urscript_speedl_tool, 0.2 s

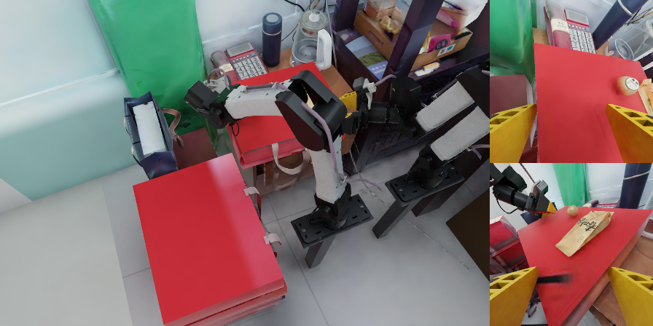R 244 816 651, -92 25 29, 35 26 90, 94. L -57 808 671, 19 65 73, 90 -41 12, 94. Camera 916, -3 86 51, 100 4 0

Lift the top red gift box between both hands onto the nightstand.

speedl(in_tool([-0.042, 0.027, -0.003, -0.12, -0.04, 0.10]), a=5) # right
rq_move(0) # right
speedl(in_tool([-0.033, -0.049, 0.014, 0.16, -0.06, -0.05]), a=5) # left
rq_move(0) # left
